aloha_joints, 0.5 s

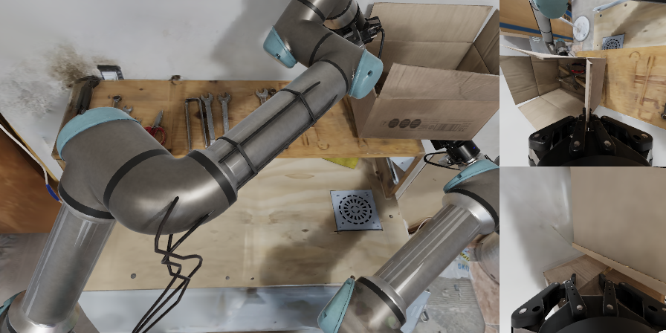R joints 38 -10 41 57 -22 -268, 701 -583 290, 72 58 38, -63 78 0, 54. L joints 44 -47 45 -126 -98 -54, 709 -294 516, 33 -54 -77, 1 82 -57, 4. Camera -7 12 1068, 55 -3 -83, -2 -100 3
[0.763, -0.827, 0.777, -2.196, -1.709, -0.948, 0.04, 0.659, -0.170, 0.716, 0.990, -0.384, -4.671, 0.61]

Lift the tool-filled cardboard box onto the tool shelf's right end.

[0.813, -0.925, 0.979, -2.295, -1.741, -0.908, 0.00, 0.660, -0.128, 0.698, 0.966, -0.383, -4.671, 0.62]
